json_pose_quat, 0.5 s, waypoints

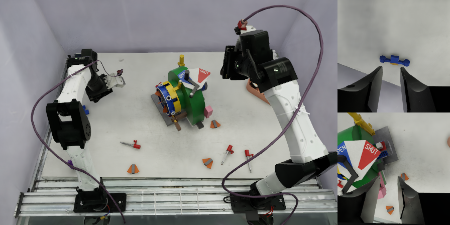R 364 -170 348, 76 20 -62, 12 -98 -16, 29. L 430 355 110, 19 -5 -98, -91 -37 -16, 29. Camera -165 18 971, 51 2 -86, -1 -100 -2
{"right": {"position": [0.364, -0.170, 0.348], "rotation": [0.101, -0.900, -0.020, -0.423], "gripper": 0.029}, "left": {"position": [0.430, 0.355, 0.110], "rotation": [0.033, -0.824, 0.558, -0.093], "gripper": 0.029}}

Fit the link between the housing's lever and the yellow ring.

{"right": {"position": [0.362, -0.171, 0.351], "rotation": [0.101, -0.899, -0.019, -0.426]}, "left": {"position": [0.415, 0.397, 0.080], "rotation": [0.055, -0.812, 0.578, 0.068]}}
